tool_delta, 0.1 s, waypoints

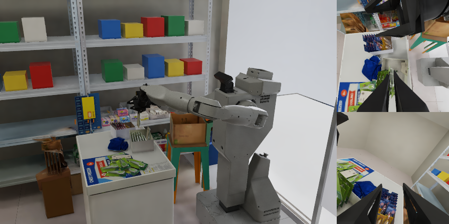R -264 659 1943, -81 -1 -58, -52 -45 72, 49. L -192 671 1838, -25 82 51, 94 8 33, 8. Base. Camera 904, 0 34 94, 100 0 0

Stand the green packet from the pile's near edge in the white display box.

R492516496499498498501 L496509510497497502492 B500500500
